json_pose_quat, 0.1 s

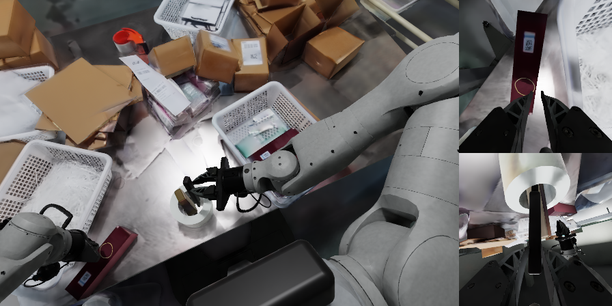R 305 36 191, 36 85 -39, -86 47 21, 22. L 286 360 92, 0 -1 -100, 76 65 0, 20. Camera 117 6 808, 36 -16 -92, -41 -91 0
{"right": {"position": [0.305, 0.036, 0.191], "rotation": [0.421, -0.376, 0.745, 0.355], "gripper": 0.022}, "left": {"position": [0.286, 0.360, 0.092], "rotation": [0.003, 0.416, 0.909, -0.002], "gripper": 0.020}}

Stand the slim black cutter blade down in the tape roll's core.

{"right": {"position": [0.304, 0.037, 0.176], "rotation": [0.415, -0.373, 0.749, 0.359], "gripper": 0.000}, "left": {"position": [0.285, 0.360, 0.092], "gripper": 0.019}}
